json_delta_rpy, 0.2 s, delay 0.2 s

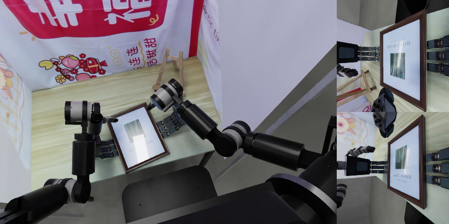R 464 -10 109, -5 99 -15, 59 15 80, 114, tips -112 -40 144, -161 -173 131, -135 -194 128, -109 -214 123. L 445 184 98, 26 -89 -37, -65 12 -75, 114, tips -112 42 144, -160 173 126, -134 193 123, -108 214 119. Camera 11 40 1060, 43 -12 -90, -26 -97 0

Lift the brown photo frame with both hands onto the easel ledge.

{"right": {"position": {"x": 2.2, "y": -2.0, "z": 9.9}, "rotation": {"roll": 0.0, "pitch": -0.7, "yaw": 0.1}, "index": {"index_x": -1.3, "index_y": -1.3, "index_z": -2.0}, "middle": {"middle_x": -1.0, "middle_y": -0.9, "middle_z": -1.9}, "ring": {"ring_x": -0.9, "ring_y": -0.9, "ring_z": -1.8}}, "left": {"position": {"x": 3.3, "y": -1.7, "z": 9.3}, "rotation": {"roll": 0.2, "pitch": 0.0, "yaw": 0.1}}}
